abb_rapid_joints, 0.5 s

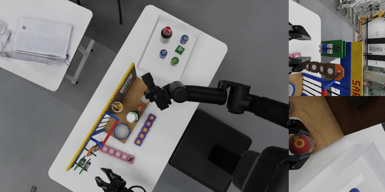R joints -34 -7 30 -65 -88 33 -78, 553 -134 50, 29 -19 -94, -53 -85 0, 44. L joints -4 51 -9 -111 64 34 26, 563 341 225, 89 -3 -45, -3 -100 1, 40. Camera 523 4 1151, 4 -8 -100, -88 -48 0
T_ROB_R: MoveAbsJ [-34.4,-6.7,30.1,-65.1,-88.1,32.9,-77.7], vmax, fine, tool0;
T_ROB_R: g_MoveTo 44.1;
T_ROB_L: MoveAbsJ [-4.4,51.2,-9.0,-110.9,63.9,33.8,26.1], vmax, fine, tool0;
T_ROB_L: g_MoveTo 40.1;

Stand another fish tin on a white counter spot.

T_ROB_R: MoveAbsJ [-34.5,-6.9,30.2,-65.0,-88.1,32.9,-77.7], vmax, fine, tool0;
T_ROB_R: g_MoveTo 59.1;
T_ROB_L: g_MoveTo 41.0;
